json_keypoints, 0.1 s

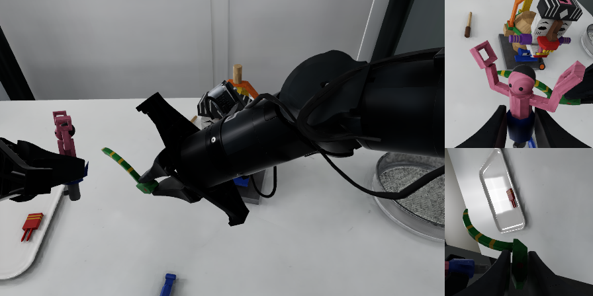R 251 58 207, 25 73 -64, -32 -56 -77, 12. L 243 156 239, 62 -51 -59, -46 -85 25, 23. Camera -2 -21 470, 76 1 -65, 0 -100 -1
{"right": {"points": [221.2, -29.5, 283.7, 256.6, 66.9, 219.6, 246.3, 48.7, 194.8]}, "left": {"points": [168.2, 217.0, 310.3, 233.3, 137.3, 244.9, 252.9, 173.8, 234.0]}}

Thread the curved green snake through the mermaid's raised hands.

{"right": {"points": [210.6, -45.0, 301.2, 239.2, 52.9, 237.1, 229.6, 43.9, 222.1]}, "left": {"points": [168.1, 216.9, 310.2, 238.4, 146.9, 242.0, 247.6, 163.9, 236.8]}}
